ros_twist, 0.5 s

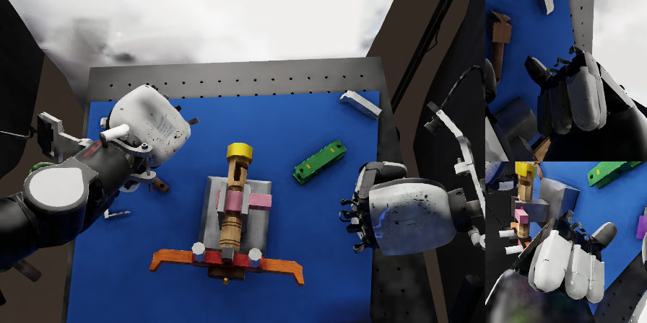R 442 -170 53, 17 4 -98, 26 -97 0, 27, tips 47 100 66, 49 47 72, 27 75 4, 40 74 -11, 54 71 -26. L 504 159 48, -8 -11 -99, 78 -62 0, 36, tips 29 -106 72, 29 -46 76, 13 -73 13, 26 -76 -3, 41 -77 -15. Camera 174 17 684, 46 -1 -89, -2 -100 0

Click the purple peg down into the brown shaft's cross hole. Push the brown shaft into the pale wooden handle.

right_twist: {linear: {x: -0.002, y: 0.001, z: -0.016}, angular: {x: -0.01, y: 0.00, z: 0.00}}
right_gripper: {position: 0.033}
right_thumb: {thumb_x: 0.000, thumb_y: 0.000, thumb_z: 0.000}
right_index: {index_x: 0.000, index_y: 0.000, index_z: 0.000}
right_middle: {middle_x: 0.000, middle_y: 0.000, middle_z: 0.000}
right_ring: {ring_x: 0.000, ring_y: 0.000, ring_z: 0.000}
right_little: {little_x: 0.000, little_y: 0.000, little_z: 0.000}
left_twist: {linear: {x: 0.001, y: -0.002, z: -0.035}, angular: {x: 0.00, y: 0.00, z: 0.00}}
left_gripper: {position: 0.030}
left_thumb: {thumb_x: 0.001, thumb_y: 0.003, thumb_z: -0.001}
left_index: {index_x: 0.000, index_y: -0.003, index_z: -0.001}
left_middle: {middle_x: 0.000, middle_y: 0.000, middle_z: 0.000}
left_ring: {ring_x: 0.000, ring_y: 0.000, ring_z: 0.000}
left_little: {little_x: 0.000, little_y: 0.000, little_z: 0.000}
